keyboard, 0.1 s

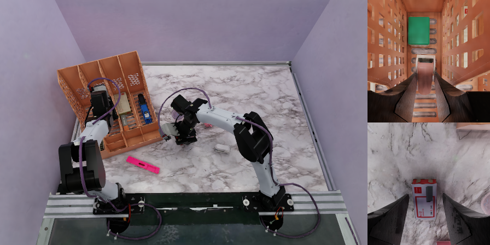R 17 941 430, -36 92 -17, -40 1 92, 55. L -332 885 531, -27 65 71, 94 0 35, 26. Camera 961, 1 88 48, 100 -2 0

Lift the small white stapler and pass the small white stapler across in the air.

R> r4 z2 L> x26
